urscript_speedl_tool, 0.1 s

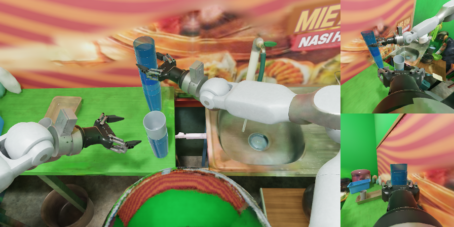R -131 648 701, -80 1 60, 60 2 80, 72. L -155 679 425, 66 58 48, 58 1 -81, 101. Camera 936, -5 82 58, 100 6 0

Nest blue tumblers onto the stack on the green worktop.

speedl(in_tool([-0.035, 0.001, 0.000, 0.00, 0.00, 0.00]), a=5) # right
rq_move(106) # right
speedl(in_tool([0.000, 0.000, 0.000, 0.00, 0.00, 0.00]), a=5) # left
rq_move(1) # left
